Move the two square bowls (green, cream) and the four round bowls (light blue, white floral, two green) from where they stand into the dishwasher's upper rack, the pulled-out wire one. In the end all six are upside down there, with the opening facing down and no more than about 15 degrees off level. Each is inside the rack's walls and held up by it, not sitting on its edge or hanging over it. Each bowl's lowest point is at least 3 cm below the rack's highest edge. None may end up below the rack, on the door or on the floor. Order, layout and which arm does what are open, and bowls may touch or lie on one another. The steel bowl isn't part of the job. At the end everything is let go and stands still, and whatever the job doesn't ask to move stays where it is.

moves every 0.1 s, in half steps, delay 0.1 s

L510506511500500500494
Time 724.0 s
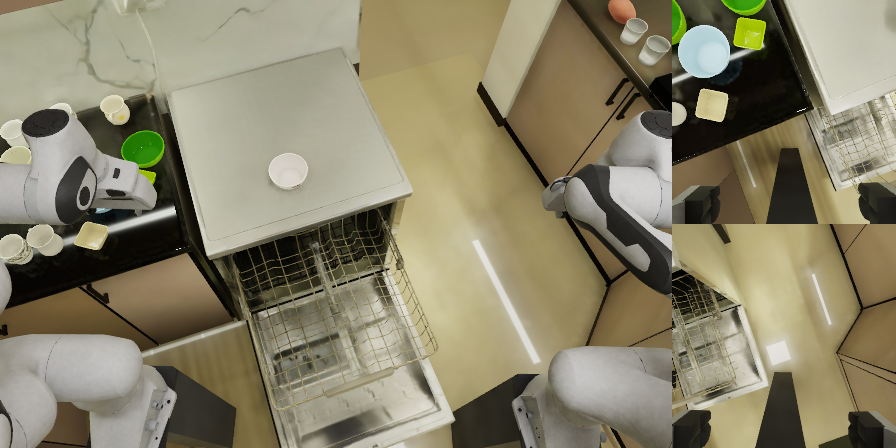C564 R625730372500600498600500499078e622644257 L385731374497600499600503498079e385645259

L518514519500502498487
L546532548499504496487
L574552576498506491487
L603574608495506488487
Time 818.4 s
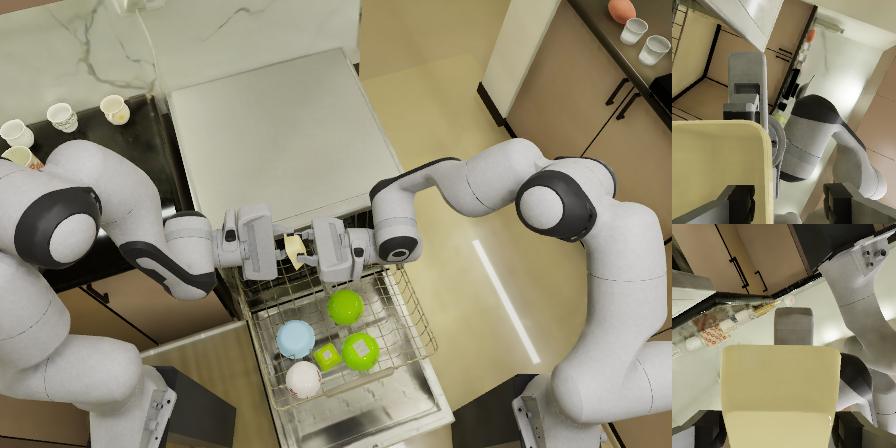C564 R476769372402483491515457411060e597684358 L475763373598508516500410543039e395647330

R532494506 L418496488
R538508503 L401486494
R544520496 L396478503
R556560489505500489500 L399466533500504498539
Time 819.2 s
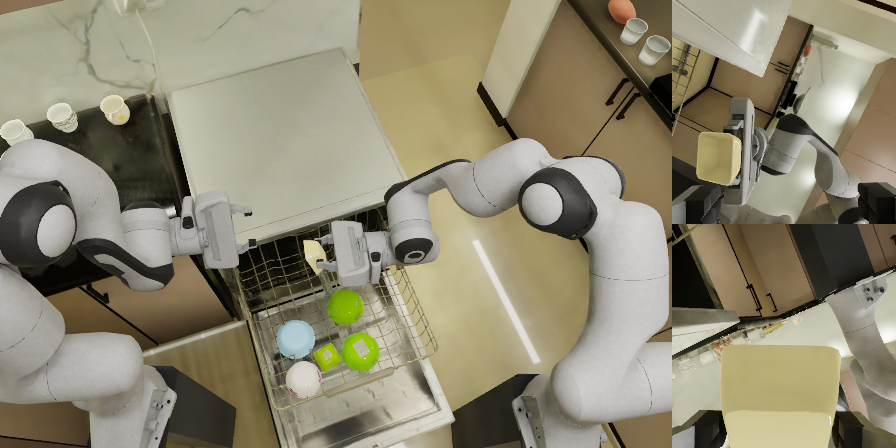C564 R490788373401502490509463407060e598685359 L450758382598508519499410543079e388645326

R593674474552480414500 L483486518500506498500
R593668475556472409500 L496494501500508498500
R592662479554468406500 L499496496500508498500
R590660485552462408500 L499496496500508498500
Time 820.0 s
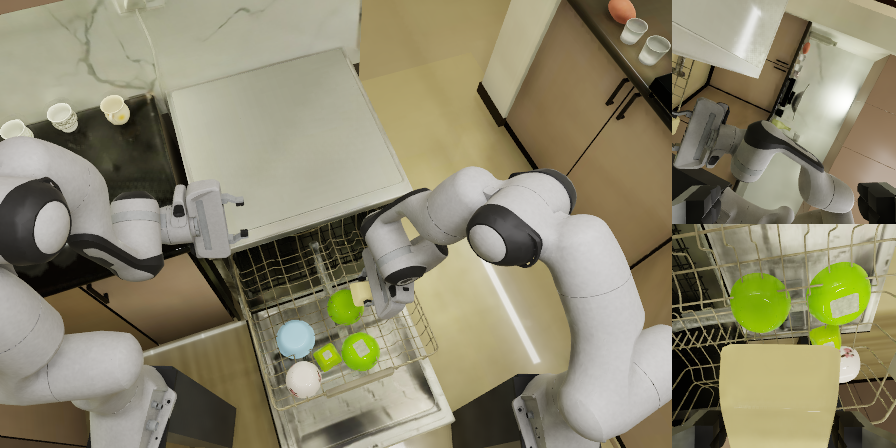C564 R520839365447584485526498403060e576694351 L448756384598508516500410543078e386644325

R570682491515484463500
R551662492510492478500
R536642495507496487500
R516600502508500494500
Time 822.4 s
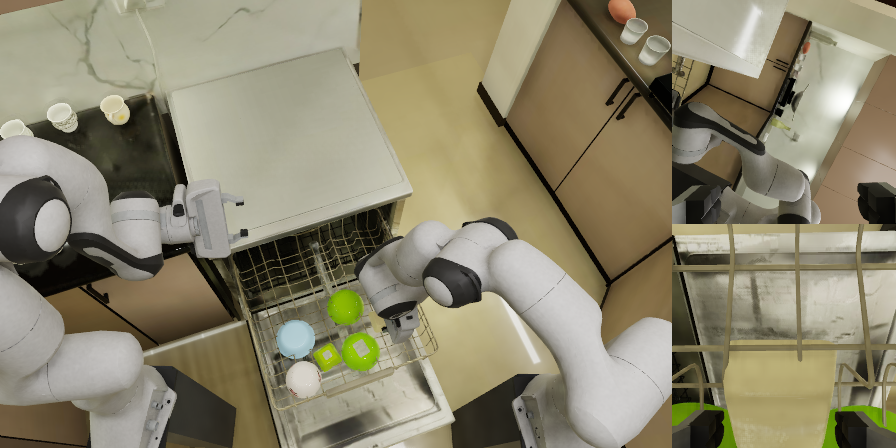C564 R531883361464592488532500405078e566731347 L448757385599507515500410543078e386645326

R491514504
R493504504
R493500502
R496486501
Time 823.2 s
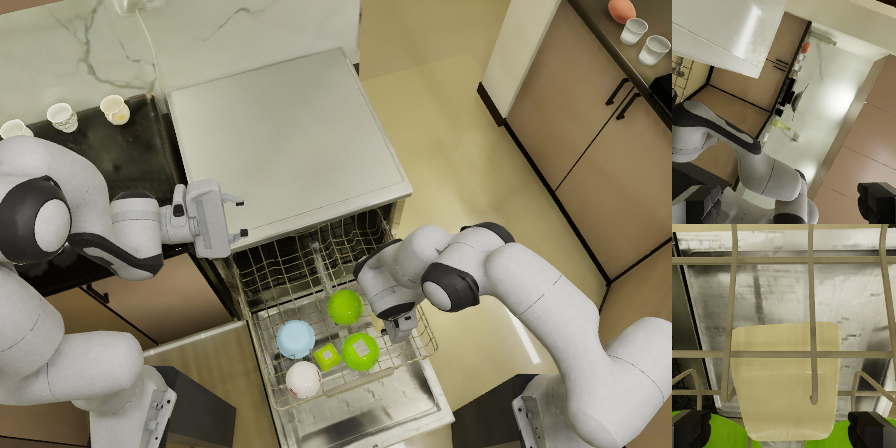C564 R530882363463592489533502406078e566730346 L448757385599507515500410543078e386645326

R504318493
R507298487494502501500
R515290483494502501500
R520302478492502500500e541306492
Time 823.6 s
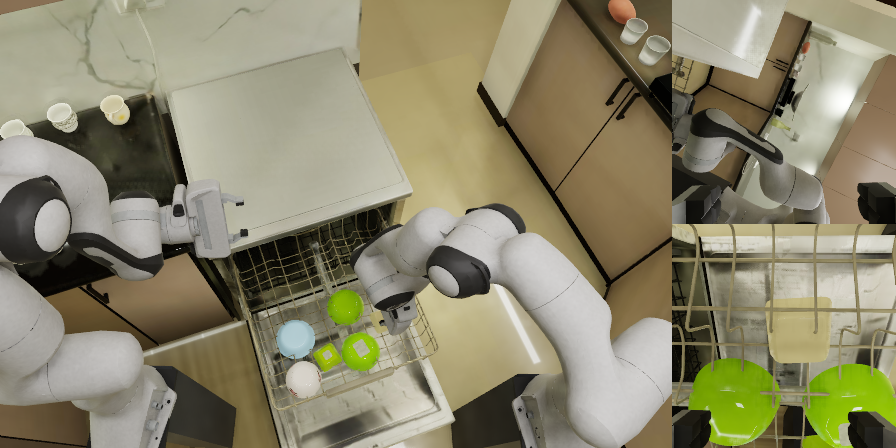C564 R527861365463592490533503406078e566712347 L448757385599507515500410543078e386645326

R525318475492502500500e546322482
R527358474492500500500
R528394472492500500500
R525432473492500500500
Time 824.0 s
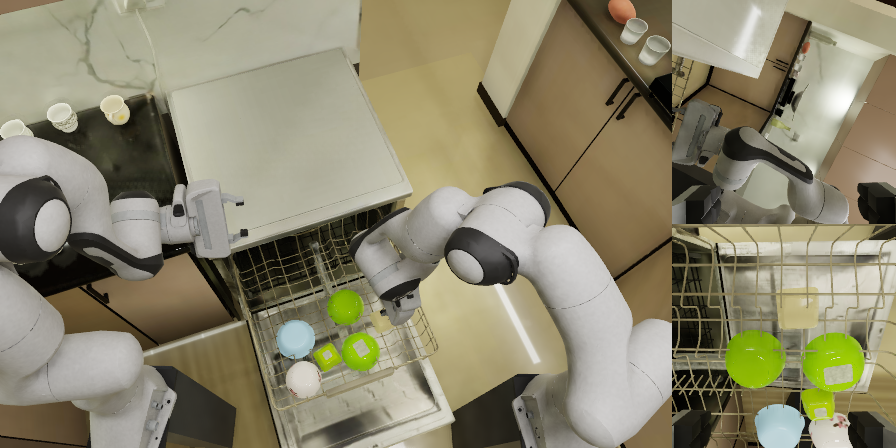C564 R527840365463592490533503406078e570694346 L448757385599507515500410543078e386645326

R524460477492500498500
R519476480492500500500
R516482483494502501500
R512482484494502501500
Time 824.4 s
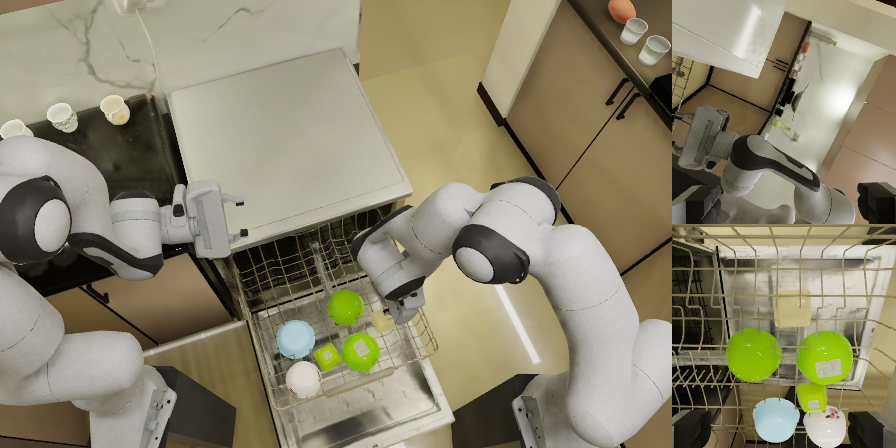C564 R529837364464592489533502406078e571689345 L448757385599507515500410543078e386645326

R512482486494502501500
R509482490
R506484493
R503490497
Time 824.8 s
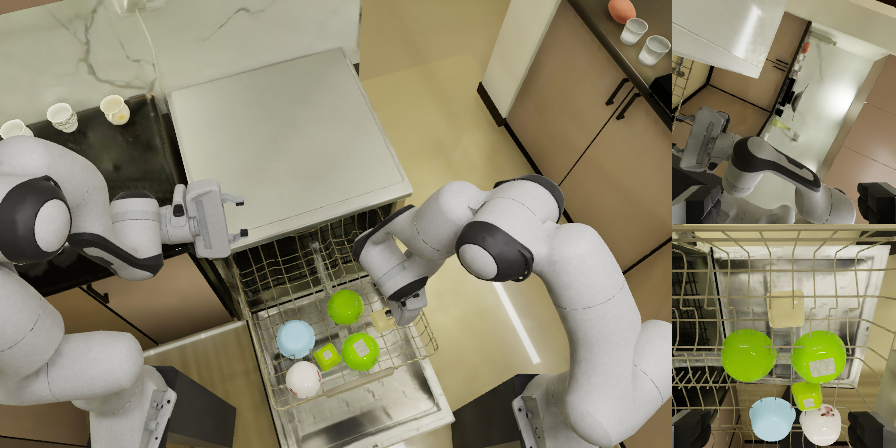C564 R530836362464592488532500405078e573687345 L448757385599507515500410543078e386645326

R500496498
hold
R496504499
R498504500
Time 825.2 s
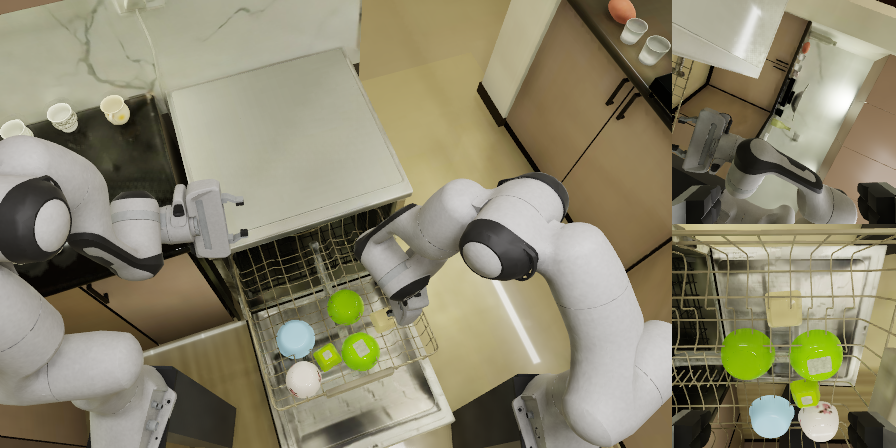C564 R531834362463592487532500405078e573686345 L448757385599507515500410543078e386645326

R498504501
R498504501
R500504502
R500504502
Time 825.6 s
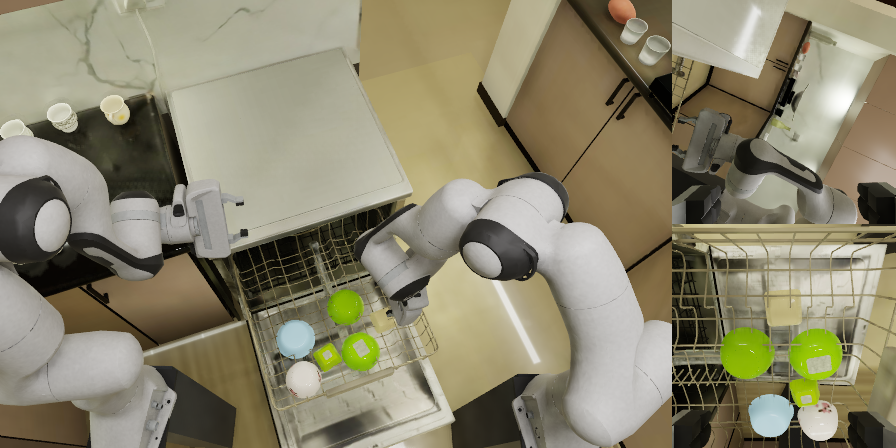C564 R530834362463592487533500405078e573686345 L448757385599507515500410543078e386645326

R500504502
R500504502
R500504502
R500504502
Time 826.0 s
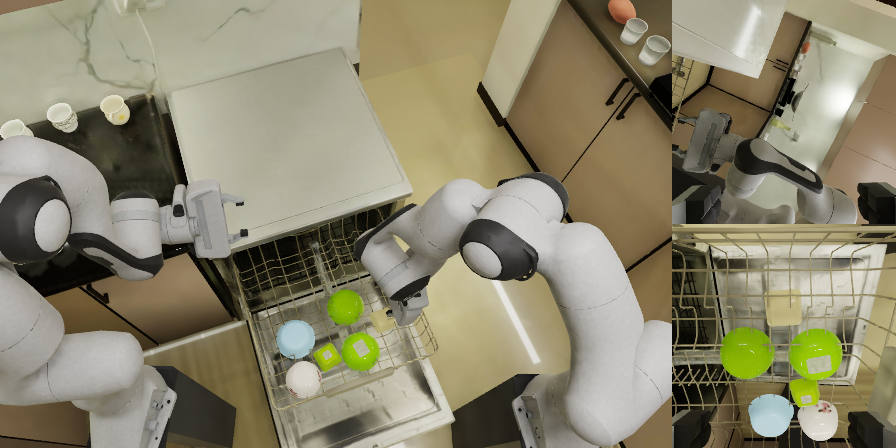C564 R530834362463592487533500405078e573686345 L448757384599507515500410543078e386645326

R500504502
R500504502
R500504502
R500504502
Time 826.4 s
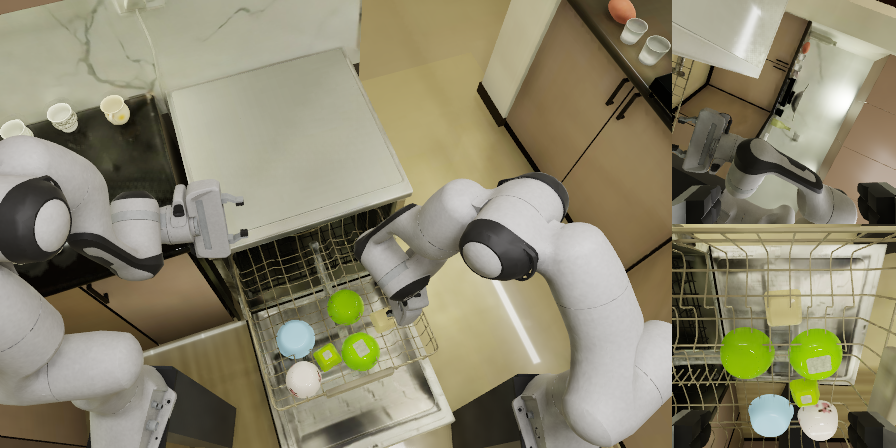C564 R530834362463592487533500405078e573686345 L448757384599507515500410543078e386645326

R500504502
R500504502
R498504501
R498504501
done
